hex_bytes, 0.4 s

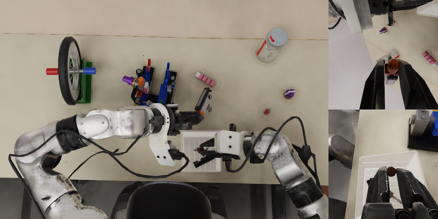R 95 859 121, -82 57 4, 4 -1 100, 11. L 67 747 170, 79 58 20, -62 77 18, 12. Camera 938, 0 97 25, 100 0 0

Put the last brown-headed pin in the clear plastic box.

77B805862800800800FFF800800800800800800FFF
